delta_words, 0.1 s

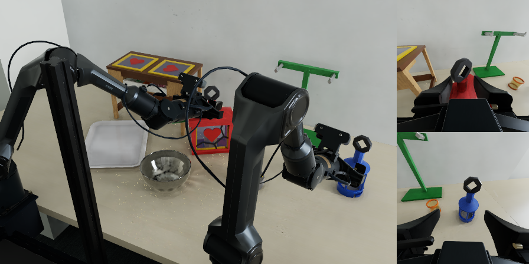R 349 583 760, 62 41 67, 74 -2 -67, 98. L 39 540 989, 59 27 76, 79 0 -62, 47. Camera 706, 0 54 84, 100 0 0

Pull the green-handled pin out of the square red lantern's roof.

R left 39 down 7 away 2 tipnear 1 ccw 7 open 1 L right 1 down 5 away 3 tipleft 1 close 1
